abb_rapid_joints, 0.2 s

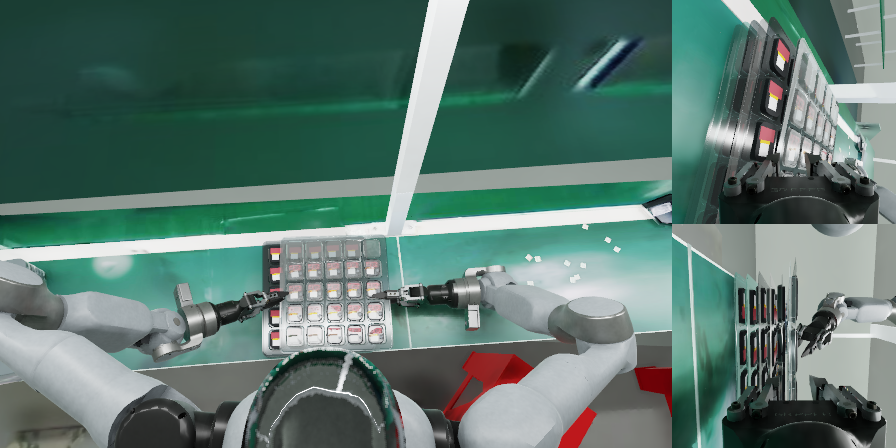R joints -17 46 -84 62 -72 28 76, 327 -91 72, -9 100 0, -1 0 100, 32. L joints 157 27 -45 -109 -148 -7 39, 319 136 88, 42 -78 -46, 21 -41 89, 28. Camera 10 -12 1287, 39 2 -92, 4 -100 -1
T_ROB_R: MoveAbsJ [-16.6,45.5,-83.6,62.1,-72.3,28.4,76.4], vmax, fine, tool0;
T_ROB_R: g_MoveTo 32.3;
T_ROB_L: MoveAbsJ [156.5,26.9,-44.9,-109.4,-148.0,-7.4,38.8], vmax, fine, tool0;
T_ROB_L: g_MoveTo 28.2;

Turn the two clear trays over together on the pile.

T_ROB_R: g_MoveTo 31.9;
T_ROB_L: MoveAbsJ [156.6,27.1,-45.1,-109.6,-148.0,-7.3,38.9], vmax, fine, tool0;
T_ROB_L: g_MoveTo 27.8;
